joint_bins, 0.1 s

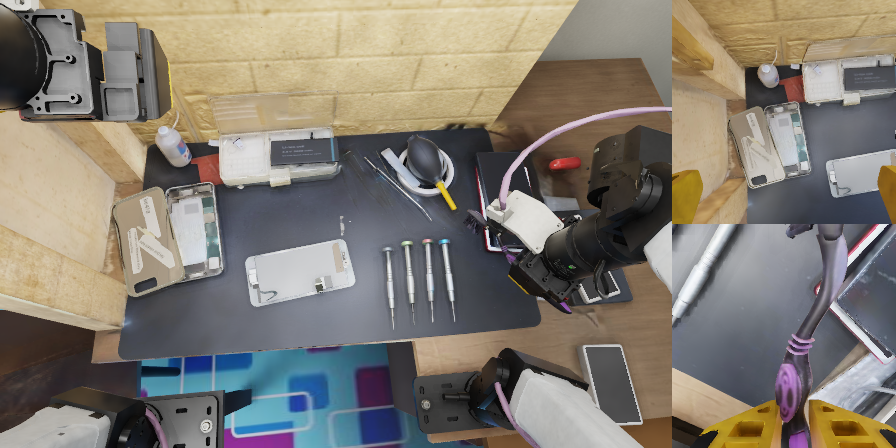R joints -23 65 41 -62 0 -62, 158 -298 79, 7 -2 -100, 62 -78 6, 14. L joints -17 78 98 -82 -8 -13, 279 171 319, 49 0 -87, -2 -100 -1, 94. Camera 52 -4 570, 36 -7 -93, -8 -100 4

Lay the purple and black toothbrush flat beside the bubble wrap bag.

121 128 124 132 127 120 0 128 128 128 128 128 128 255
